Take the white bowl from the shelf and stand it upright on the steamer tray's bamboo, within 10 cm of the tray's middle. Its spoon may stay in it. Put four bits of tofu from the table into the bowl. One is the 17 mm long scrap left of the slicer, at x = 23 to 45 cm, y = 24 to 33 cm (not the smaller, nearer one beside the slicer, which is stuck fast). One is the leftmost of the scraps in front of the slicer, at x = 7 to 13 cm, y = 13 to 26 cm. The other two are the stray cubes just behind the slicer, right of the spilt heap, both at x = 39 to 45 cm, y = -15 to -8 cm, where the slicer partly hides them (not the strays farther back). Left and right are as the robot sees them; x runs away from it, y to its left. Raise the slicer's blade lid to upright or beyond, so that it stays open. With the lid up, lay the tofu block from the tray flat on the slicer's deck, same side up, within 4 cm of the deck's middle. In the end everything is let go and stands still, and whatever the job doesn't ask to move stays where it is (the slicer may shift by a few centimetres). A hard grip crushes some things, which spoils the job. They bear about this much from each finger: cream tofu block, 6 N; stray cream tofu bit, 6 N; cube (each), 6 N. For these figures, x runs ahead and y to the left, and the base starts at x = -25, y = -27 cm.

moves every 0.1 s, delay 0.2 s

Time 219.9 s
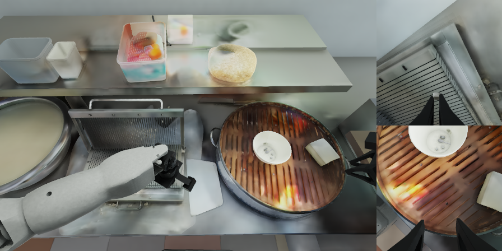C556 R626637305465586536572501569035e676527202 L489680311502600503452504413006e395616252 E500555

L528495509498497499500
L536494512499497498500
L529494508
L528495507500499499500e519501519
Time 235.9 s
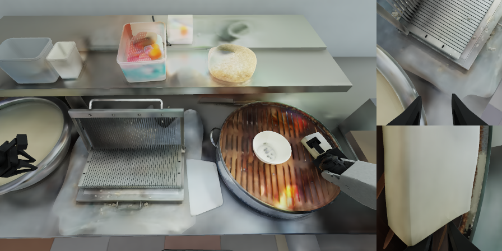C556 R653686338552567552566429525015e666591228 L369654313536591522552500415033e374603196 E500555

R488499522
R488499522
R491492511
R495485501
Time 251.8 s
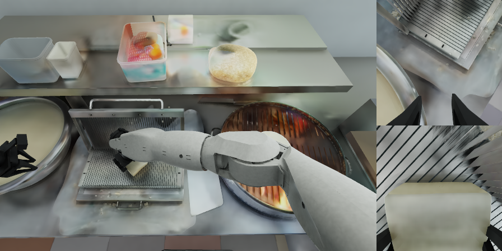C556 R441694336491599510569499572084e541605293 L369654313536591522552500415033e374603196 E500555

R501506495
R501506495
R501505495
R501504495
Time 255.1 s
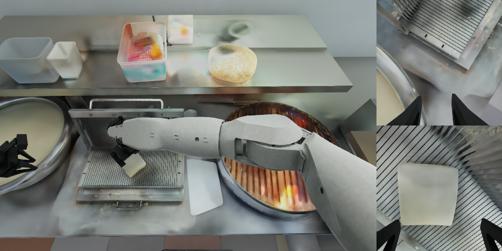C556 R445678334490599510568499573089e552598300 L369654313536591522552500415033e374603196 E500555

hold
hold
hold
hold
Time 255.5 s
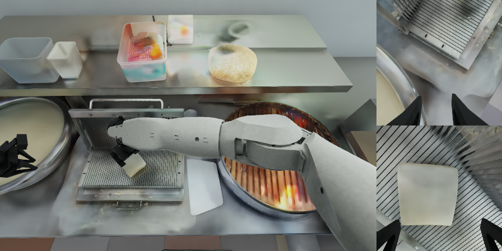C556 R445678334490599510568499573089e552598300 L369654313536591522552500415033e374603196 E500555

done
